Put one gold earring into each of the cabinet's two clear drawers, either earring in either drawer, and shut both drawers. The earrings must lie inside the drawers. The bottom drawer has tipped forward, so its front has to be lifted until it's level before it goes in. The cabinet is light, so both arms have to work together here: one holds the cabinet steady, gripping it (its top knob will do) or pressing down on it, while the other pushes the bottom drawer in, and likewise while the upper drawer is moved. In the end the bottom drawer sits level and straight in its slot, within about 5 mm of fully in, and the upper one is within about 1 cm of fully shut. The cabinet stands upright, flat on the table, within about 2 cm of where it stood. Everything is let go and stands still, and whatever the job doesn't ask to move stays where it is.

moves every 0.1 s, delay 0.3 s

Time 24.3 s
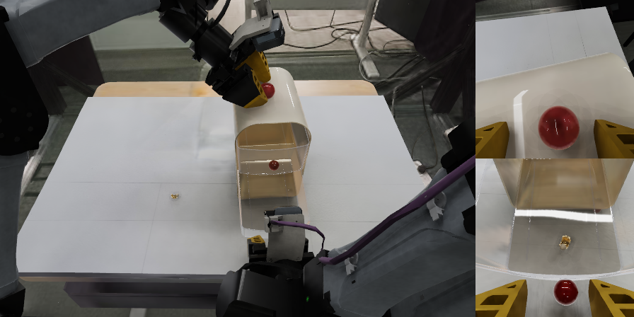C547 R516631327492546589600501508040 L514584369573568488485499401056

R501499501
hold
hold
hold
hold
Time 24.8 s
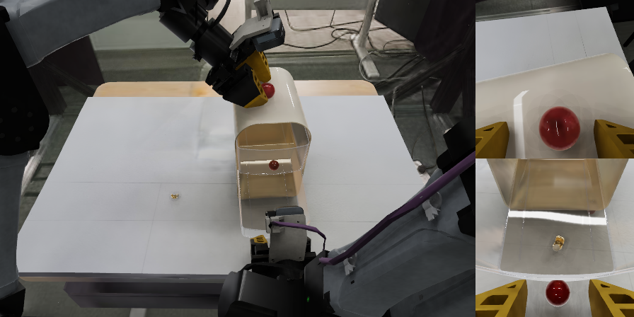C547 R517631327494544589600499507040 L514584369573568488485499401056

R500499500500500500488 L500500496500501500487
R500500500500500500488 L501500493499501500487
R500500500499500500493 L501500493499501501479
L501501493499501501485
R500500500499500500486 L501500493499501500478
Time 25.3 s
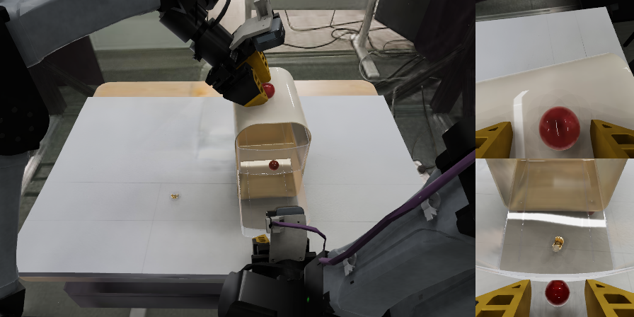C547 R517631327494544590600499507029 L514584369573568488485499401044

R500500499499500500486 L501500496500500500485
R500500499499500500479 L500501499501500501490
R499500499499500500483 L500501500501500501490
R499497500497500501484 L500501500501500500490
R499495500495500500484
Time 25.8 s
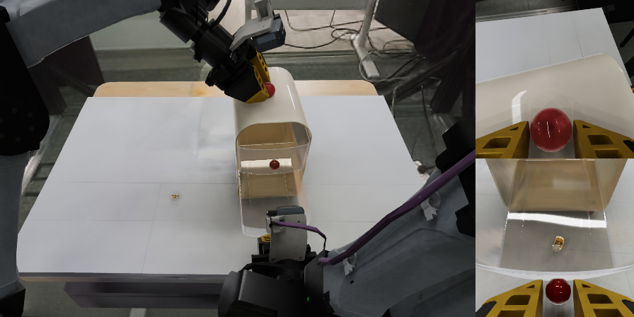C547 R518631327494544590600499507017 L514584368573567487484498401026

R498492500491500500484
R498489500488499499490
R498488500486499498490
R499488499485499497490
R500490500485498495490
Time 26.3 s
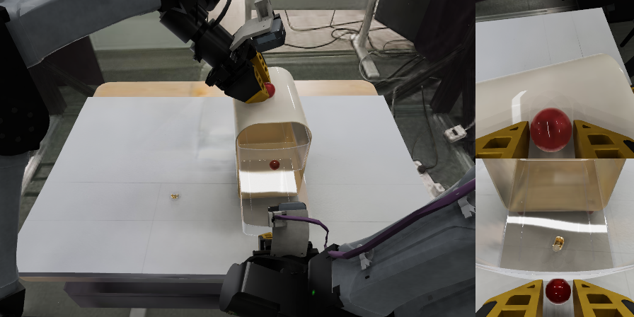C547 R518629328494550587600502506017 L514584368573567487484498401026

R500492501485498495490
R499495507488498496490
R497498513492498498490
R496500516495498499490
R495501518
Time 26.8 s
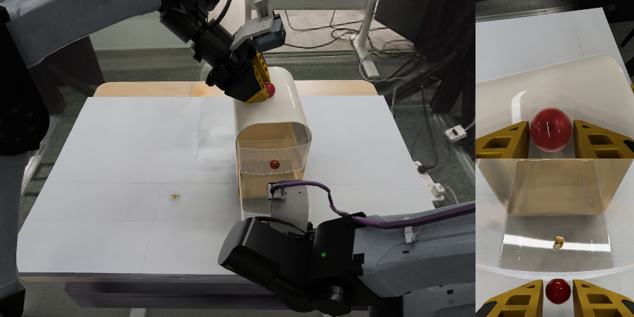C547 R518625330495563578600501506017 L514584368573567487484498401026

R494499514500499501514 L499501499
R493499509500499501512 L498501499
R493498505501499501510 L498501498
R491497504503498502500 L498501498
R490496506507498503500 L498501499
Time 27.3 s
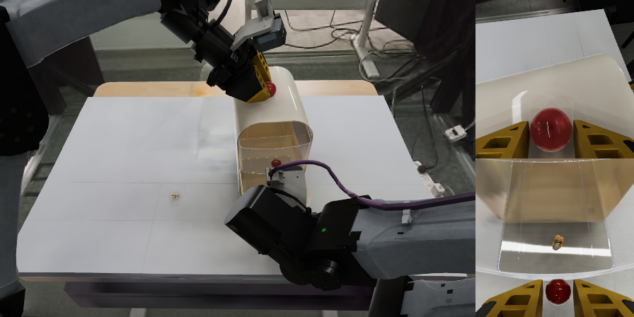C547 R519626334498567575600497506028 L514584368573567487485498401026

R491495507511499504500 L499501499
R494496508514499503500
R495496507516500503500
R495494508517500503500
R494491509518500504500
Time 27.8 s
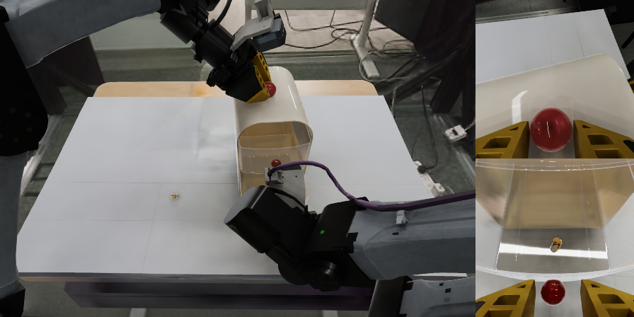C547 R518626335496562578600498507028 L514584368573567487485498401026

R494490511517500505500
R493489513517500505500
R492488518514500505500
R491487520512500505500
R492486519510500506500
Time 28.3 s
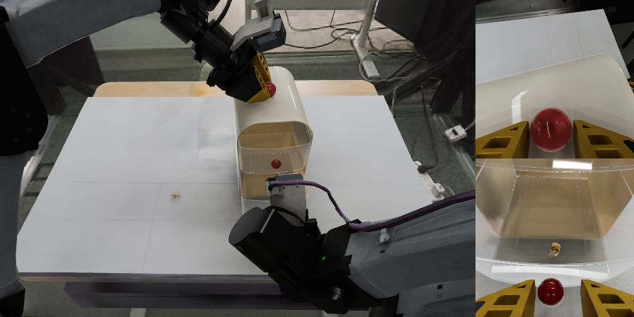C547 R519627337496548587600495507028 L514584368573567487484498401026

R492488516507499506500
R493491514505499505500
R492494512503498505500
R491496511502497504500
R491497511501497504500
